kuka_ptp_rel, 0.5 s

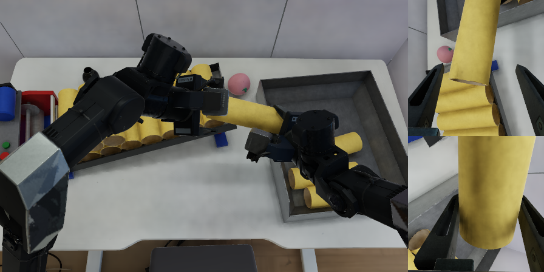R joints 28 95 -43 -20 -8 -63, 362 -165 228, 83 27 -49, 55 -20 81, 54. L joints -39 122 -119 43 -21 56, 350 -31 296, 29 -68 -67, -89 6 -45, 77. Camera -7 3 863, 47 -2 -88, -2 -100 1

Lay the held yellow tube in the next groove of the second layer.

R: PTP_REL {A1 0.49, A2 -1.00, A3 -2.35, A4 3.72, A5 1.17, A6 -2.46}
R: GRIP(41.3)
L: PTP_REL {A1 -0.95, A2 3.62, A3 -9.22, A4 6.05, A5 -0.66, A6 0.85}
L: GRIP(78.2)
